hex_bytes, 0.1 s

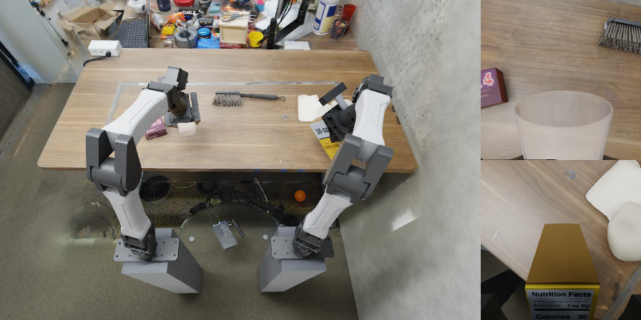R 345 707 524, -21 91 35, 77 -7 64, 40. L -186 731 592, 1 86 50, 99 -10 14, 67. Camera 861, 1 85 52, 100 -1 0

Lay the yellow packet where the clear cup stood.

8847BB8297A48938CAFFF84C87E7977E582D6BFA2F
